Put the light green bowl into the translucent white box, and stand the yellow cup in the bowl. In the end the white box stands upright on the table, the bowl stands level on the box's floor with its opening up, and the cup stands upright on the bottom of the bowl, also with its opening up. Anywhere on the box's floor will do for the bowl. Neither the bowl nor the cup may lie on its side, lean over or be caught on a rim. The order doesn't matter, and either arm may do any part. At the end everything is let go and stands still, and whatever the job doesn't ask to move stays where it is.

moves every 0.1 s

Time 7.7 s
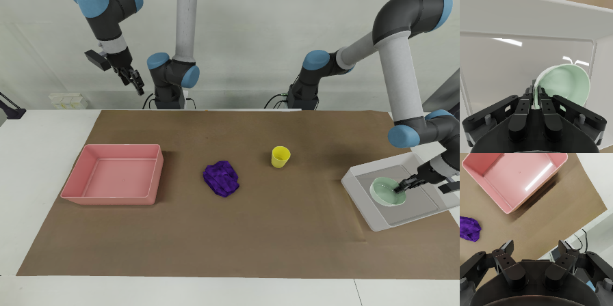C556 R412628412499600500423499564085 L670691335478597494406477476008

L500513501
L500508501
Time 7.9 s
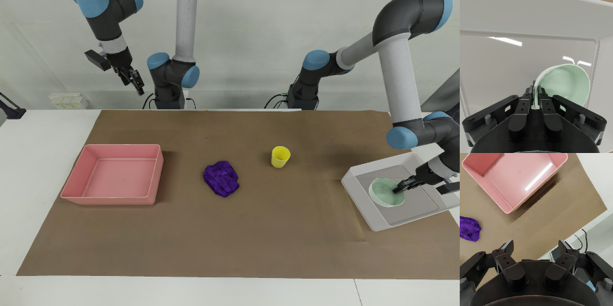C556 R412628412499600500423499564085 L670692335478597494406477476008

L500505501
L500504501
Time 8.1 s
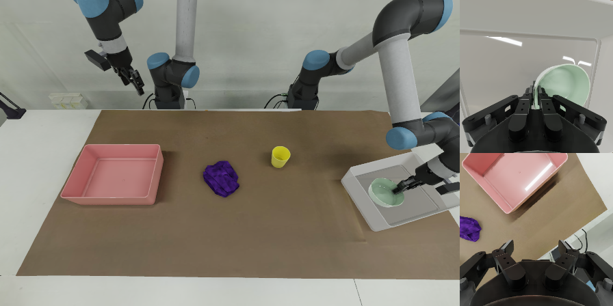C556 R412628412499600500423499564085 L670693335478597494406477476008

L500503501
L500502500
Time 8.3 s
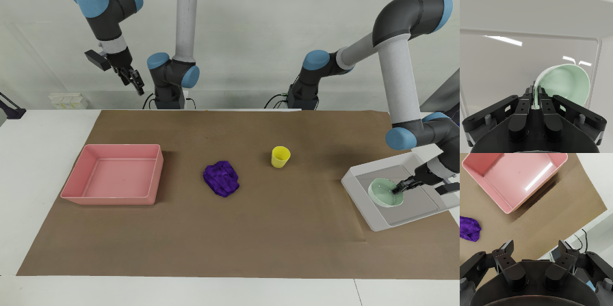C556 R412628412499600500423499564085 L670693335478597494406477476008

hold
hold
